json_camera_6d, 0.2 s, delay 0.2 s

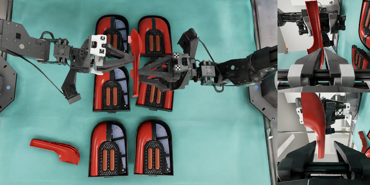R 7 -44 605, -99 1 -14, -13 30 94, 39. L -24 -82 612, 98 8 15, -17 22 96, 3. Camera 791, 1 -23 -97
{"right": {"position": [0.007, -0.044, 0.605], "rotation": [-0.052, -0.953, 0.298, -0.134, 0.302, 0.944], "gripper": 0.039}, "left": {"position": [-0.024, -0.082, 0.612], "rotation": [-0.046, 0.972, -0.231, -0.169, 0.220, 0.961], "gripper": 0.003}}

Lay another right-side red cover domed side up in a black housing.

{"right": {"position": [-0.001, -0.045, 0.598], "rotation": [-0.055, -0.952, 0.301, -0.162, 0.306, 0.938], "gripper": 0.038}, "left": {"position": [-0.024, -0.082, 0.611], "rotation": [-0.046, 0.971, -0.233, -0.170, 0.222, 0.960], "gripper": 0.000}}
